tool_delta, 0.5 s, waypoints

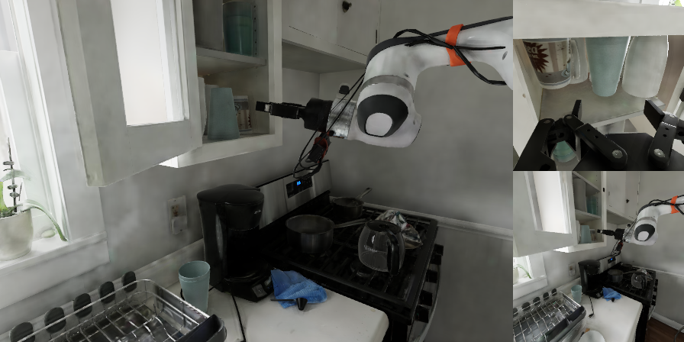R 16 -8 711, -91 -18 36, -37 0 -93, 88. Camera 584, -1 22 98, 100 2 0

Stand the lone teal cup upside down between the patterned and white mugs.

R498499501500500500501
